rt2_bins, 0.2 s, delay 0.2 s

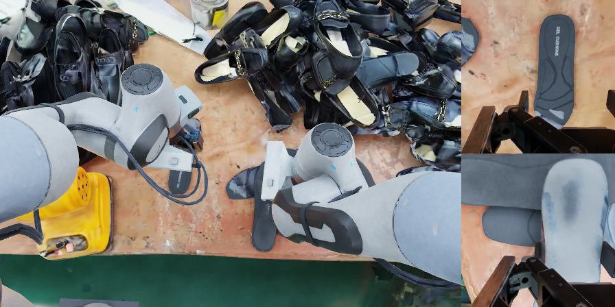R 360 -180 71, 6 0 -100, 100 -8 6, 66. L 438 139 123, 7 -1 -100, 6 100 -1, 87. Camera 69 -18 952, 40 2 -92, 4 -100 0

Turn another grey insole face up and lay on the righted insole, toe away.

0 136 131 143 149 127 142 133 133 121 137 105 128 139 1
